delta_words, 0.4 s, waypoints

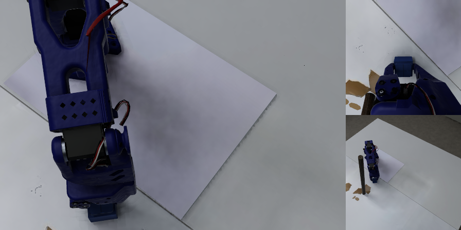R -81 512 150, 0 100 -1, 99 0 13, 30. Camera 531, 0 89 45, 100 0 0

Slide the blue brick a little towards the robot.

R up 13 near 1 close 17
